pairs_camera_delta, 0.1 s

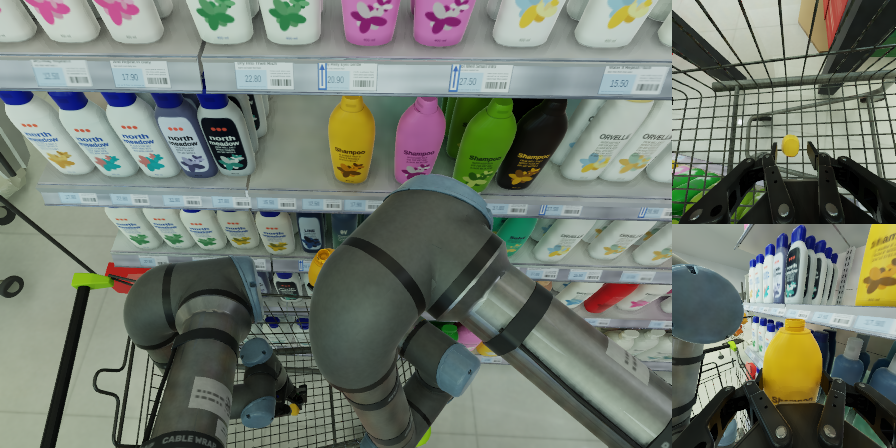R -24 91 828, -72 -47 50, 66 -68 31, 79. L -129 534 1237, 22 72 66, -97 19 11, 50. Camera 656, -2 -52 -86

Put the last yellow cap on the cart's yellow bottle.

R: position x=+0 y=+0 z=+0 grip=-40 | L: position x=+2 y=+5 z=+4 grip=-13
